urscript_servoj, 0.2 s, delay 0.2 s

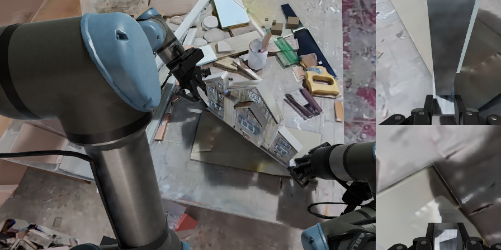R joints -57 -92 -151 -3 101 -205, 375 -129 43, 21 37 -91, -86 51 1, 29. L joints -73 -121 -95 -87 61 -215, 539 154 46, -36 -61 -71, -86 51 0, 28. Camera 77 5 758, 44 23 -87, 25 -96 -13
servoj([-0.9997, -1.6130, -2.6274, -0.0516, 1.7618, -3.5712]) # right
rq_move(171) # right
servoj([-1.2814, -2.1192, -1.6660, -1.5254, 1.0644, -3.7468]) # left
rq_move(172) # left

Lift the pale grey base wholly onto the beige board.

servoj([-1.2386, -1.7168, -2.4431, -0.2896, 1.9532, -4.1163]) # right
rq_move(201) # right
servoj([-1.1821, -1.9270, -2.0290, -1.2350, 0.9523, -3.9687]) # left
rq_move(201) # left
